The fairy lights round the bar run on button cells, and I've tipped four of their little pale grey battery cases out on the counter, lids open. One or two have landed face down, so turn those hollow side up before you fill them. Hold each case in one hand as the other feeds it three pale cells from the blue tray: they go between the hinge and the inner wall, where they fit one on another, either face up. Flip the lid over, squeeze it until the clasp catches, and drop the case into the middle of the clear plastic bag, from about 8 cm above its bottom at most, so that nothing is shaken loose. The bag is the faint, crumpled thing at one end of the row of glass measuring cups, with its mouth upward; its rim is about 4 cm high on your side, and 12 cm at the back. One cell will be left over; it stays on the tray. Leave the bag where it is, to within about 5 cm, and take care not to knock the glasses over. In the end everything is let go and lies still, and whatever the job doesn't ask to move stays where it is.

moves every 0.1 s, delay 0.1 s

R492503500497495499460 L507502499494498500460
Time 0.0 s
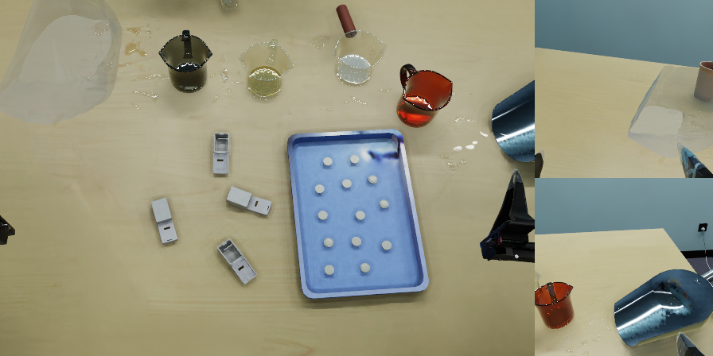C566 R584643318503509600599513496088 L427641317490507599599492511088

R484506499493490499460 L514504499488497499460
R475508499490485498460 L517504498484494499460
R471508499489483498464 L516505497481491499477
R470509498489482497477 L517506496480490498490
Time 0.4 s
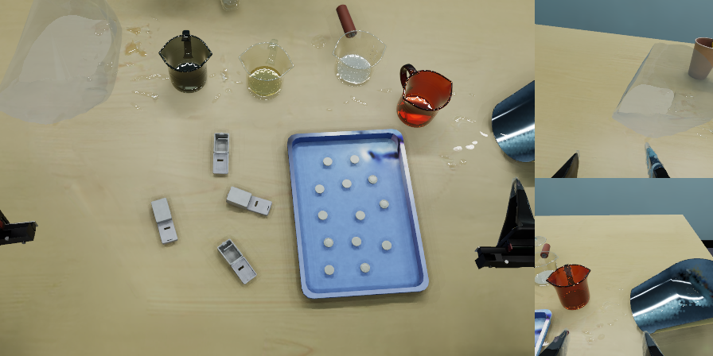C566 R578647318492519598599511506037 L435643317490524596599494512039

R471508498490482496490 L517507496480490497500
R471508498490482495500 L518507496480490496500
R470508498490482495500 L519507495480490496500
R470507498491482494500 L519507495480491496500
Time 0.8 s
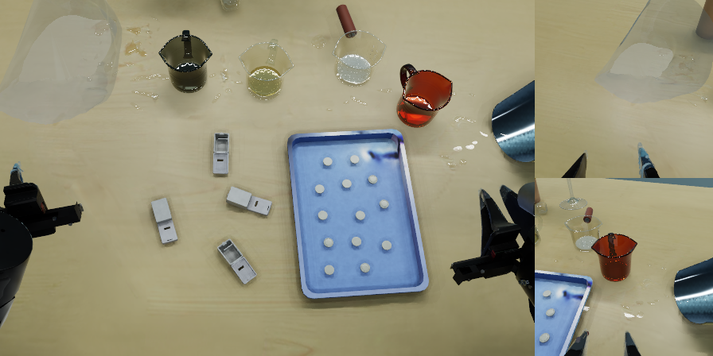C566 R567652316471536588596508528021 L446646316484553583597495522033

R471507497491481494500 L518508495480491496500
R471507497492481494500 L520508494479492495500
R471507497492481493500 L522508493479493495500
R471507498492481493500 L522508493479493495500
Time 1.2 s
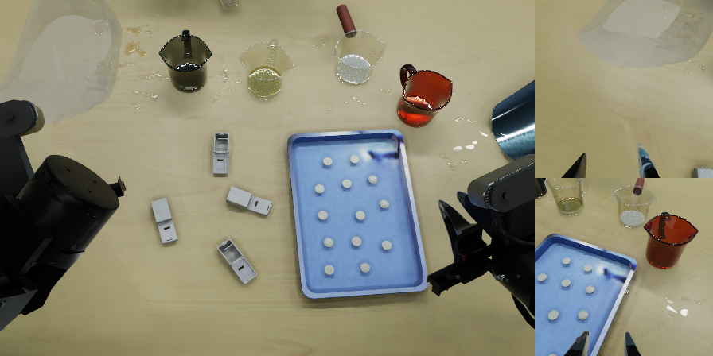C566 R557656315456550574587505548021 L455649315481574564595497532033

R472507498493482493500 L522508493479493494500
R471507497493481492500 L522508493479494494500
R471507497493481492500 L522507492478494494500
R472507497494481492500 L522507492478494493500
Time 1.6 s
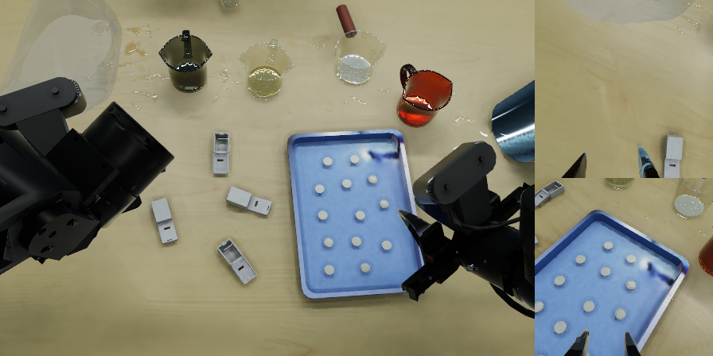C566 R547659314447563557575502566021 L465652315484590542592498540033

R473508496494481491500 L522506492479494493500
R476507496495483492500 L522506492479494493500
R480505496496486494500 L522506492479495492500
R488502497497492497500 L522506491479495492500
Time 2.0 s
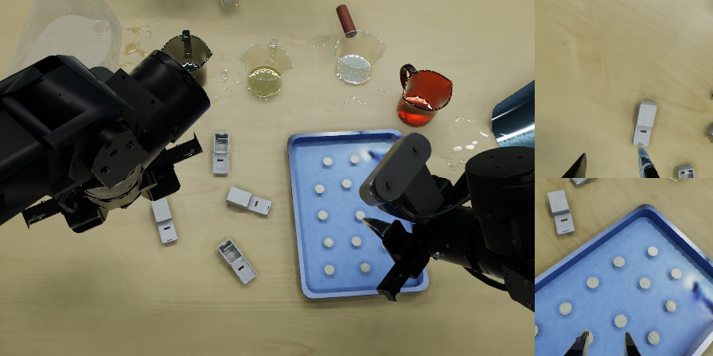C566 R539663313445572542560499580021 L475655314493598517589498546033

R494499498499496499500 L523505491479495492500
R497498498 L523505491479494491500
R498498498 L523504491479494490500
R499498499 L523503491479494490500
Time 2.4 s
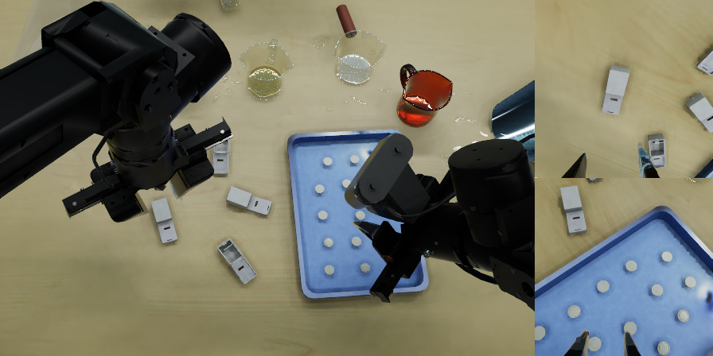C566 R538663313445573540558499582021 L484657313504600495586499551033

R499498499 L522503491481495491500
R499498499 L514501493487497494500
R499498499 L511499493489497494500
L510499494489497495500
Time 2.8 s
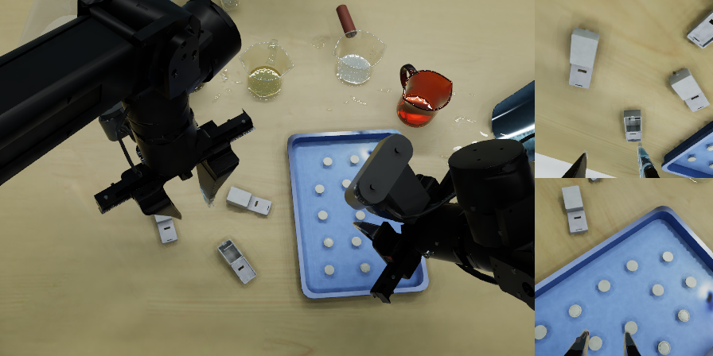C566 R538663313445573540558499582021 L492659312516596477583499556033

L510500494489497495500
L508499494491498496500
L506498494493498497500
L505498495493499497500
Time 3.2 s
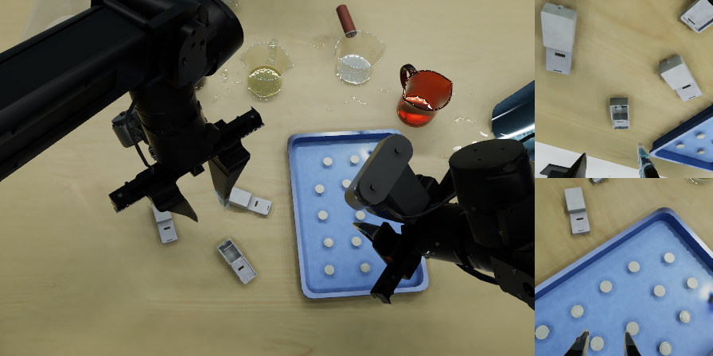C566 R537663313444573539557499582021 L496660312524592468581499558033

L505498495493498497500
L506498495493498496500
L505497495494499497500
L502497495495499498500
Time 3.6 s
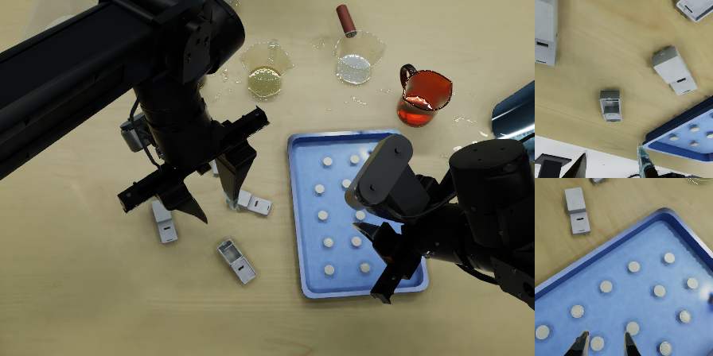C566 R537663312444573539557499582021 L499660311528589464580499560033

L499497496497499500500
L498497496
L498497496
L498497496
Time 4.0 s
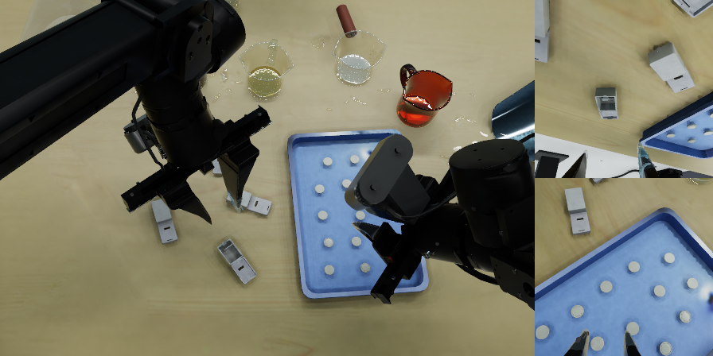C566 R537663312444573539557499582021 L499660311529588463580499560033

L499497497
L500498498
hold
hold
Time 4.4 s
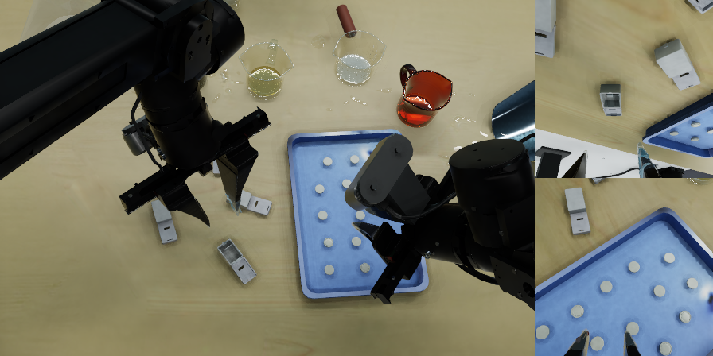C566 R537663312444573539557499582021 L499660310529588461580501561033

hold
R500510498 L501509496
R500517496 L502517493500499499500
R500517496 L502516495
R500514497 L503512497
R500513499 L503510498
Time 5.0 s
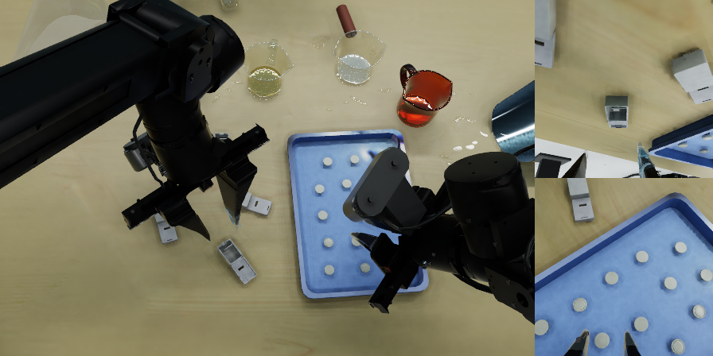C566 R537668311444573539557499582021 L499665308529587461579501561033

R501513498 L502510498501499500500
R501510499 L503508498
R501508499 L502506499
R500509500 L501503500
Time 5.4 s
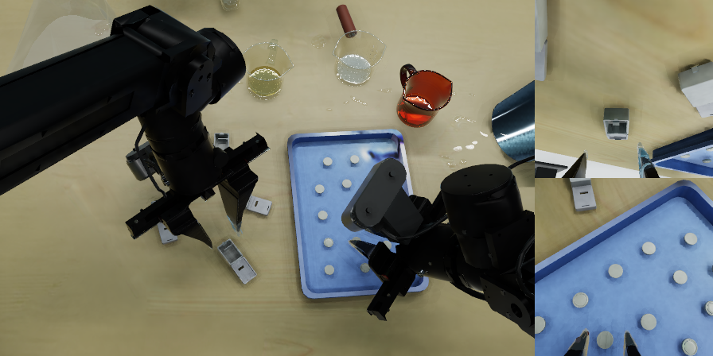C566 R538672310444573539556499583021 L500668307529587461579501562033

R501509500
R501510500
R501508501
R501504501
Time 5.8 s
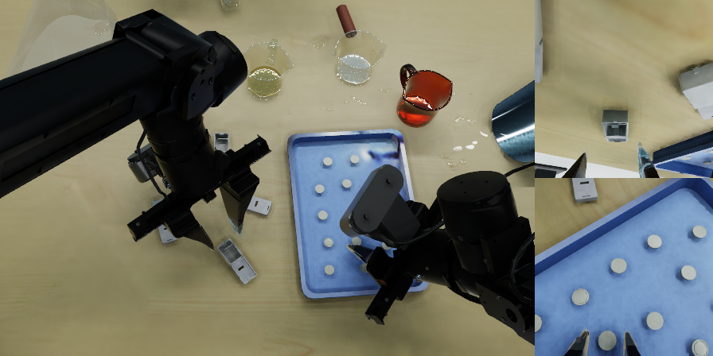C566 R538674310444573539556499583021 L500669307530587462579501562033

R501502501
R501502500
R502502500
R502502500
R502502500
